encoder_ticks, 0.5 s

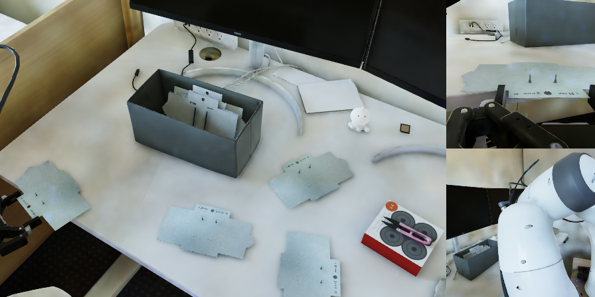R joints 47 58 25 -119 -96 69 -6, 365 308 3, 90 -44 1, -44 -90 1, 88. Camera -72 -336 915, 62 25 -74, 38 -93 0
2583,2710,2337,696,961,2828,1982,88

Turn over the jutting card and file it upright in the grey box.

2580,2701,2339,691,967,2832,1982,88
